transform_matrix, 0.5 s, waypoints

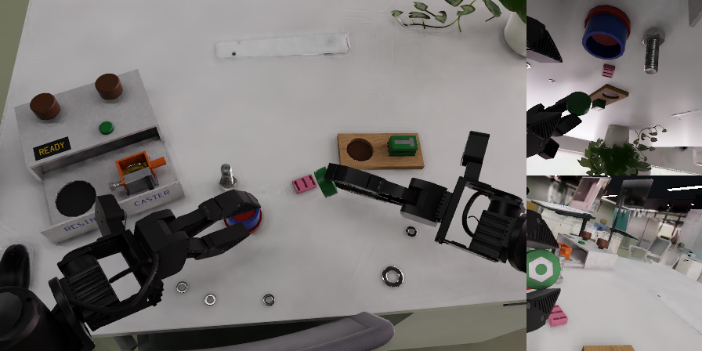R 489 -113 100, 51 83 -23, 21 -37 -90, 49. L 418 40 124, 40 -81 -42, 31 -31 90, 60. Camera 147 37 767, 47 -4 -88, -8 -100 0
right matrix: 0.833 0.206 0.514 0.489 -0.418 -0.375 0.827 -0.113 0.363 -0.904 -0.226 0.100; gripper: 0.049
left matrix: 0.860 0.313 0.402 0.418 0.493 -0.309 -0.814 0.040 -0.131 0.898 -0.420 0.124; gripper: 0.060

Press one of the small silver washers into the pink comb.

right matrix: 0.819 0.418 0.392 0.520 -0.079 -0.594 0.800 -0.142 0.568 -0.687 -0.454 0.087; gripper: 0.007
left matrix: 0.940 -0.093 0.328 0.396 0.249 -0.471 -0.847 0.090 0.233 0.877 -0.419 0.122; gripper: 0.050
